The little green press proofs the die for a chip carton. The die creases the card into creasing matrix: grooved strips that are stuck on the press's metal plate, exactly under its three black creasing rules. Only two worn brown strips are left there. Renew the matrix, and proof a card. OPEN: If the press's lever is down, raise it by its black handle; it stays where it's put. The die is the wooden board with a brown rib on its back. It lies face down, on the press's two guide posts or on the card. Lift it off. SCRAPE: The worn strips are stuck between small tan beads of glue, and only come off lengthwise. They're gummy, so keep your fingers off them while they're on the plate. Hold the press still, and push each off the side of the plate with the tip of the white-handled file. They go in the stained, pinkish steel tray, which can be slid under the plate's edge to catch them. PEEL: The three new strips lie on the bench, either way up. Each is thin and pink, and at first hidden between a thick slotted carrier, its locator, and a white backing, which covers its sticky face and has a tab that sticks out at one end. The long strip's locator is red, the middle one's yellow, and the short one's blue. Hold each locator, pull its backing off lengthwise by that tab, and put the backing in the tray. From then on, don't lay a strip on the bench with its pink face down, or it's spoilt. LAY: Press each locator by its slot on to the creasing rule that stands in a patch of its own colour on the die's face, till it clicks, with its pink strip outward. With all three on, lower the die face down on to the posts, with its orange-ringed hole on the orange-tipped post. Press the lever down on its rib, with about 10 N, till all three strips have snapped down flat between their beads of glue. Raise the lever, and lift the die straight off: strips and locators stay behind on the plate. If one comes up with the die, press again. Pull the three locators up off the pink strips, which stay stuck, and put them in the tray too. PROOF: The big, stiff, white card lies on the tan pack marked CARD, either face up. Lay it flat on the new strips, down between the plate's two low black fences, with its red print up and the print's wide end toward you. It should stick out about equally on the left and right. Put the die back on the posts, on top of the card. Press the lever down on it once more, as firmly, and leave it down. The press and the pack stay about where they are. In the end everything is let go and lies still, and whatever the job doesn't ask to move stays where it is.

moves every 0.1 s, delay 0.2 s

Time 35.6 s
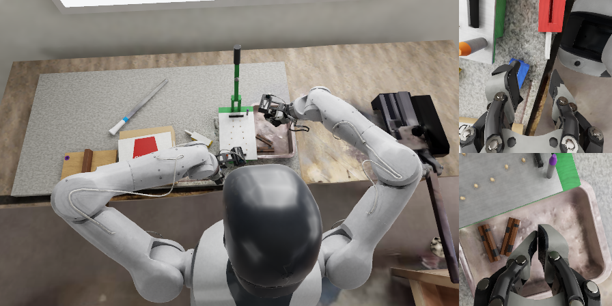C570 R539734373441579517527500596000e612657298 L495739314525596508529501404036e414644278

L503501497
hold
hold
hold
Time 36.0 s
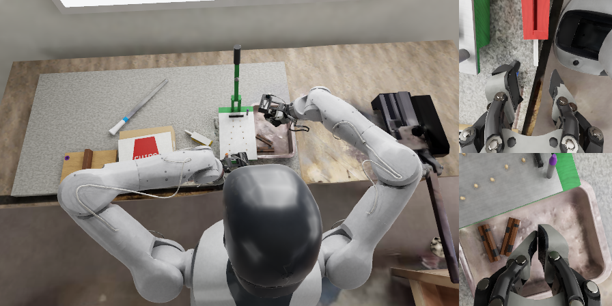C570 R539734373441579517527500596000e612657298 L498740311525597507527500404036e417644281

L502508500
L503516500
L504524499
L505527500
L503522500
L502515500
